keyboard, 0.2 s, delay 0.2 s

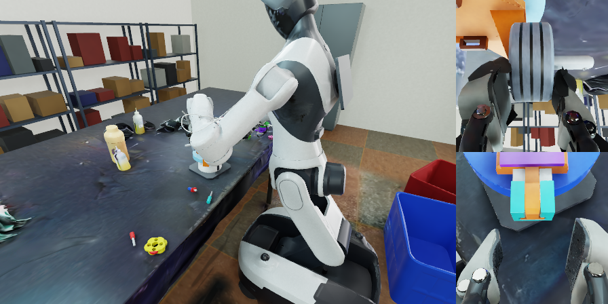R 34 548 1155, -76 57 -32, -40 -1 92, 56. L -170 503 1061, -20 87 45, -91 0 -41, 33. Camera 684, 0 47 88, 100 0 0

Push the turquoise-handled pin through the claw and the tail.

R> d1 f11 w2 k2 j4 L> x33
